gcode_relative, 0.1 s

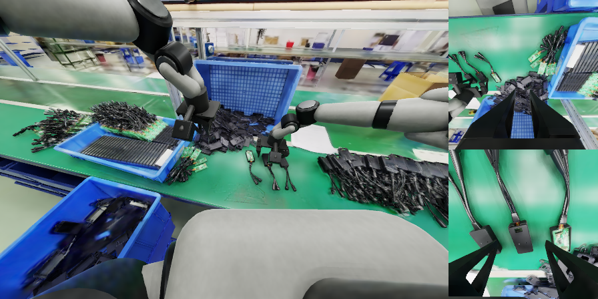R 450 -145 38, 0 0 -100, 23 97 0, 85. L 381 124 238, 15 -5 -99, 25 97 0, 26. Base. Camera 62 61 482, 70 0 -72, 1 -100 0

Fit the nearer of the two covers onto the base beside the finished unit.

T1 G91 G1 X1.6 Y-1.5 Z0.8 A0.0 B-0.3 C-4.0 S86.9
T2 G91 G1 X0.0 Y0.0 Z0.0 A0.0 B0.0 C0.0 S26.3
